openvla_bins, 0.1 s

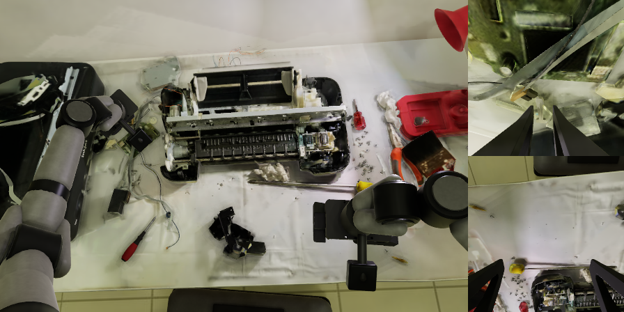R 207 138 718, 6 38 92, -100 -4 8, 89. L -291 -94 992, -13 7 99, -70 70 -14, 20. Camera 888, -6 -36 -93

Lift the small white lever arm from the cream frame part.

128 128 128 128 128 128 253 128 129 129 128 128 128 56
